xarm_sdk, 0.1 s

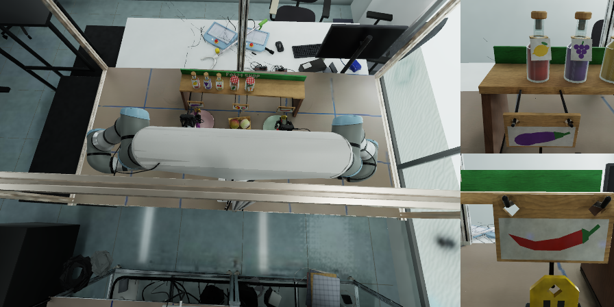R 483 -342 119, 97 -3 -25, -3 -100 1, 44. L 447 321 247, 92 -3 -39, -3 -100 1, 62. Camera -233 23 1540, 29 2 -96, 4 -100 -1
right.set_servo_cartesian([483.0, -342.1, 119.0, 178.5, -75.3, -0.2])
right.set_gripper_position(423)
left.set_servo_cartesian([447.1, 321.3, 247.1, 178.9, -66.9, -0.5])
left.set_gripper_position(599)

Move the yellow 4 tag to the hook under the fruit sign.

right.set_servo_cartesian([472.2, -341.0, 121.8, 178.6, -75.4, -0.2])
right.set_gripper_position(293)
left.set_servo_cartesian([447.1, 321.3, 247.0, 178.9, -66.9, -0.5])
left.set_gripper_position(600)
